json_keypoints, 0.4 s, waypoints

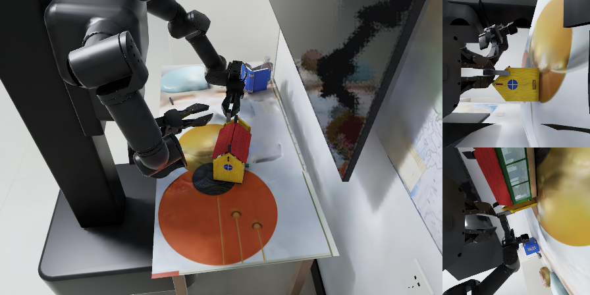R 238 135 184, 92 39 -7, -35 87 34, 33. L 325 153 161, -29 -95 -8, 96 -29 -2, 16. Camera 194 -895 1032, 7 70 -71, 100 -9 0
{"right": {"points": [127.8, 88.2, 192.2, 247.1, 112.3, 175.3, 228.6, 158.5, 193.3]}, "left": {"points": [359.1, 267.5, 171.1, 342.0, 147.8, 160.5, 307.3, 158.2, 161.3]}}

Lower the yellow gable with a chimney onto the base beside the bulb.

{"right": {"points": [127.7, 88.1, 192.1, 247.0, 112.0, 175.1, 228.5, 158.4, 193.1]}, "left": {"points": [360.0, 262.4, 171.6, 335.1, 145.0, 162.1, 315.9, 150.8, 162.4]}}
